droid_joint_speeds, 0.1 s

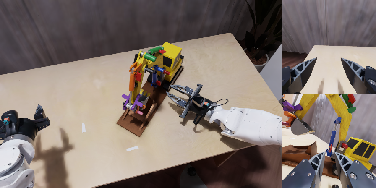R joints -40 -39 -12 -68 48 -52 -4, 520 -165 92, 70 71 0, 67 -66 34, 25. L joints -31 -7 64 -122 -92 -10 39, 483 339 200, 90 8 -43, 9 -100 0, 68. Camera 84 62 819, 52 -12 -84, -23 -97 0

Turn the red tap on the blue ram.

done
